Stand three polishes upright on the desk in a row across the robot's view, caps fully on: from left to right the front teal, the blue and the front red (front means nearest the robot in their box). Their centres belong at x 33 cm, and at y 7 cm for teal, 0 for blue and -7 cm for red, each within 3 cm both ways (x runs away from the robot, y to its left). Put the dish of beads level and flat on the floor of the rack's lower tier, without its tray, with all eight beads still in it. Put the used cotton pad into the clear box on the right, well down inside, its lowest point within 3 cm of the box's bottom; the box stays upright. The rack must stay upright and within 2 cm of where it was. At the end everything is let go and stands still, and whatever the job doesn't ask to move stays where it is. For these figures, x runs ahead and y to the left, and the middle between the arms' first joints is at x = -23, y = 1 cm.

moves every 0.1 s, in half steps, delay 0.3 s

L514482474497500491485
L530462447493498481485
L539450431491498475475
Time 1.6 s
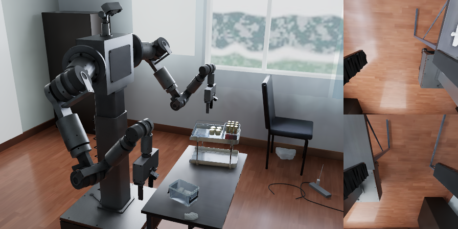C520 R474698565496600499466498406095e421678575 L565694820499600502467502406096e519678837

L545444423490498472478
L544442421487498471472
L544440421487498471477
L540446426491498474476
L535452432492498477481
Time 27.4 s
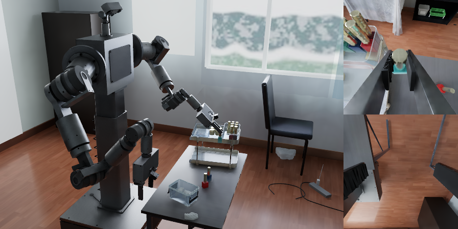C520 R474698565496600499466498406095e421678575 L567689691569571489483501401016e509656777

L483558481497498499500e473494484
L491532493e484498491
L496512499e494498496
hold
hold
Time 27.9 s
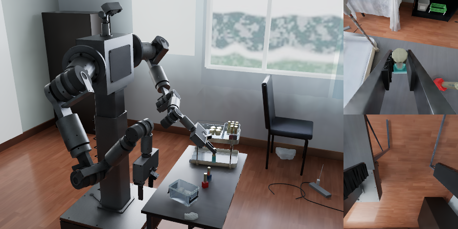C520 R474698565496600499466498406095e421678575 L561708683570571489485500401016e501654771

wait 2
L499536503e489504498
L496602514e473514503
L495608521e474516505
L498550513e487506500
L501508504
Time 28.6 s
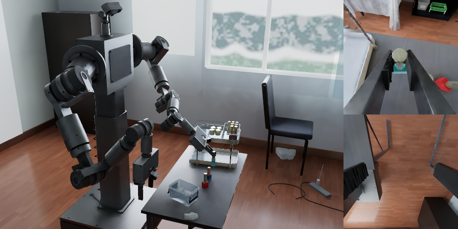C520 R474698565496600499466498406095e421678575 L560719684570571489485499401016e499655771

hold
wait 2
L498510501499498498500
L498522501
L497516499
L500508500
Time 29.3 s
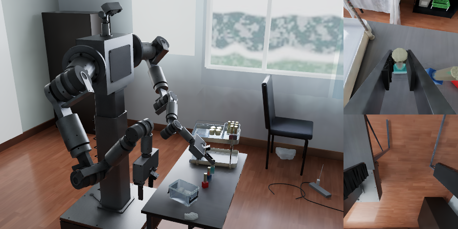C520 R474698565496600499466498406095e421678575 L560727686570570490486500401016e496657772

L500504500500500500514
L500502500500500500508
hold
hold
hold
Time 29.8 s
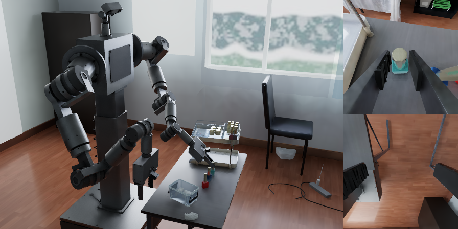C520 R474698565496600499466498406095e421678575 L560729686570570490486500401026e494656771

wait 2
L488490502
L475480502
L465472504e522506513
L458464507e524504515
L468442505501498497500
L473426503499494496500
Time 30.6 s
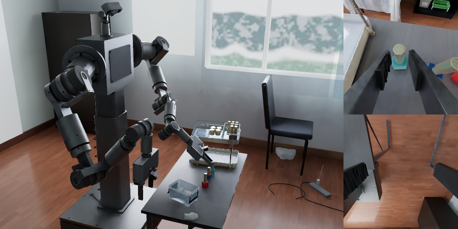C520 R474698565496600499466498406095e421678575 L555725686570571490486500401025e496657772

L479412501498494494508
L482404502500492494508
L483402500498492494507
L484402502498494494506e520466478
L485410501500494494506e522462477
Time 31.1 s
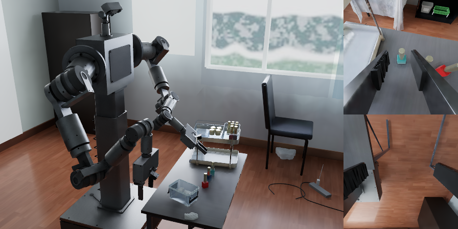C520 R474698565496600499466498406095e421678575 L548704688574567495492501400032e500655772

L489416500500494494505
L493454498
L499490498
hold
hold
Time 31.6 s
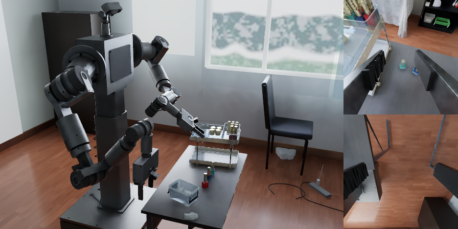C520 R474698565496600499466498406095e421678575 L544683689577564498498500400042e502649768

L499502504e499506504
L496510518501504502500e502522518
L492520537503506501500e503544539
L493524558503508501500e501560557
L494524579501508504500e501572574
L501522599e496574584
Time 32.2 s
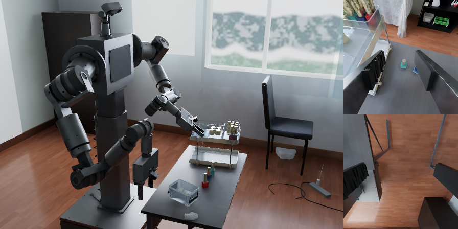C520 R474698565496600499466498406095e421678575 L543684693577564497495501400042e502654773

L508512612e490572591
L511506621498496501500e485568596
L512502623498494501500e484556593
L513500614500494500500e486544581
L511498592499494498500e489532563
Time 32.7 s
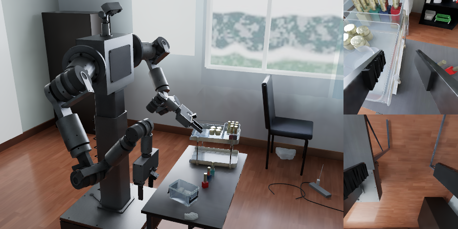C520 R474698565496600499466498406095e421678575 L544687720576565495493500400042e501671793

L507498555e492518537
L502500518e496506512
hold
hold
hold
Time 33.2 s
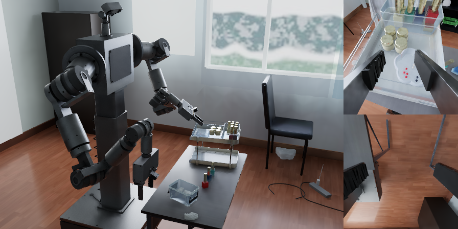C520 R474698565496600499466498406095e421678575 L546686740577564497497500400042e498680809

hold
L505510502500498500484
L510522505500498500484
L511524507500500500495
L506514506
L506516504
